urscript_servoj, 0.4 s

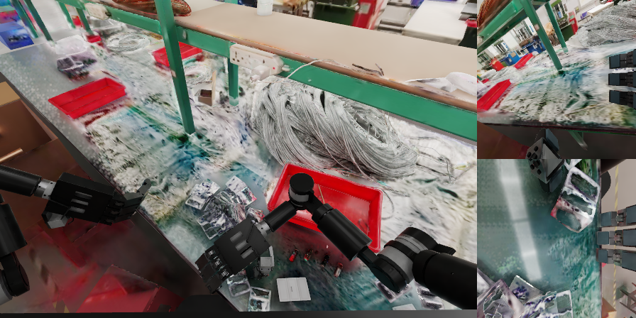R joints 131 -83 -115 -46 -85 -92 76, 274 5 18, 14 -5 -99, -5 -100 4, 89, tips -112 -49 141, -140 -148 132, -115 -169 134, -90 -189 129. L joints -87 -55 -149 113 -93 -132 -48, 464 420 197, 89 31 -35, 31 -95 -5, 114, tips -111 41 144, -161 174 130, -136 197 129, -109 215 122. Torso joints 28. Base. Camera 41 -2 768, 70 1 -72, 0 -100 -1
servoj([2.2941, -1.4520, -2.0026, -0.8024, -1.4800, -1.6098, 1.3283]) # right
rq_move(57) # right
set_thumb([-0.112, -0.049, 0.141]) # right
set_index([-0.140, -0.148, 0.132]) # right
set_middle([-0.115, -0.169, 0.134]) # right
set_ring([-0.090, -0.189, 0.129]) # right
servoj([-1.5105, -0.9518, -2.6020, 1.9731, -1.6292, -2.2968, -0.8434]) # left
rq_move(0) # left
set_thumb([-0.111, 0.041, 0.144]) # left
set_index([-0.161, 0.174, 0.130]) # left
set_middle([-0.136, 0.197, 0.129]) # left
set_ring([-0.109, 0.215, 0.122]) # left
set_torso([0.028])
set_base([0.000, 0.000, 0.0000])

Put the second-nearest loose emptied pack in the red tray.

servoj([2.3001, -1.4464, -1.9882, -0.7224, -1.4319, -1.6355, 1.2453]) # right
rq_move(85) # right
set_thumb([-0.112, -0.052, 0.139]) # right
set_index([-0.131, -0.138, 0.132]) # right
set_middle([-0.107, -0.160, 0.135]) # right
set_ring([-0.083, -0.179, 0.130]) # right
